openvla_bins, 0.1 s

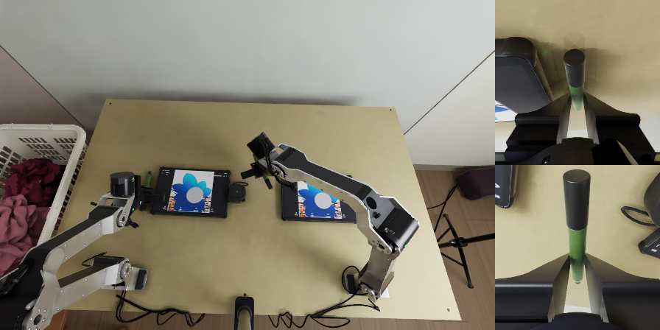R 45 8 808, -18 3 98, -93 33 -18, 14. L -349 80 822, -7 -20 98, -99 -7 -9, 15. Camera 792, 2 -44 -90

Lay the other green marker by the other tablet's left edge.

135 144 124 128 138 148 0 128 128 128 128 128 128 22
